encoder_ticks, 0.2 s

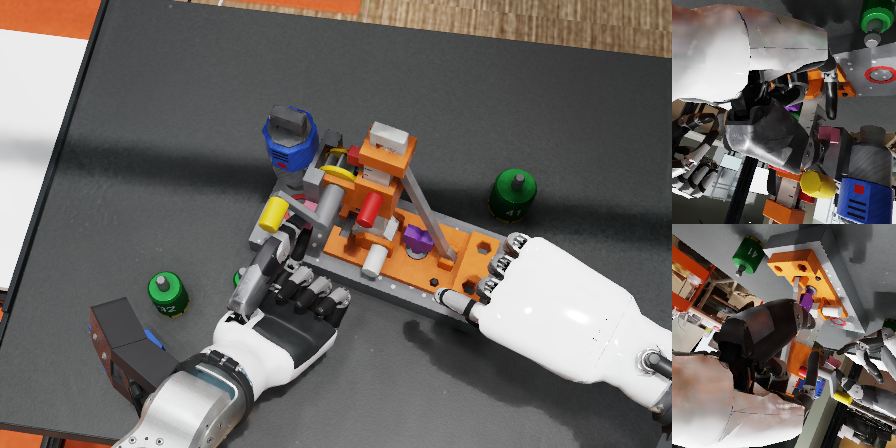R joints -53 -61 75 37 -58 -35 -67, 313 -99 130, 32 56 -76, 14 77 62, 29, tips 11 83 183, 0 126 183, -11 82 116, -28 85 117, -46 87 119. L joints -8 0 -13 -4 -94 3 42, 377 36 111, 96 -22 17, -15 11 98, 25, tips 6 -83 183, -4 -125 180, -16 -84 118, -33 -83 117, -51 -87 118. Camera 93 -33 765, 40 6 -91, 14 -99 0
1442,1351,2906,2464,1387,1652,1282,29,11,83,183,0,126,183,-11,82,116,-28,85,117,-46,87,119,1953,2053,1903,2008,984,2082,2523,25,6,-83,183,-4,-125,180,-16,-84,118,-33,-83,117,-51,-87,118

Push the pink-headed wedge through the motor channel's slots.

1442,1351,2906,2464,1387,1652,1282,35,11,83,183,0,125,182,-11,82,116,-28,85,117,-46,87,119,1951,2054,1894,1984,989,2069,2585,31,6,-83,183,-4,-125,180,-16,-84,118,-33,-83,117,-51,-87,118
